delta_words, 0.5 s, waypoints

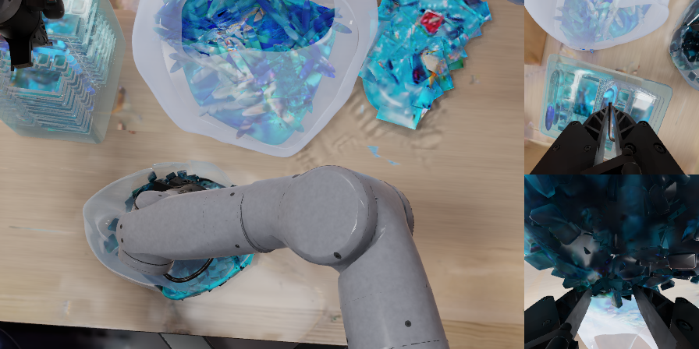R -90 1052 301, 22 85 49, -92 0 40, 51. L -347 882 496, 7 99 16, 14 15 -98, 5. Camera 1098, 0 95 30, 100 0 0

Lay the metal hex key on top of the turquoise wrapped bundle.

R up 1 away 2 tipaway 0 close 2 L right 0 close 5
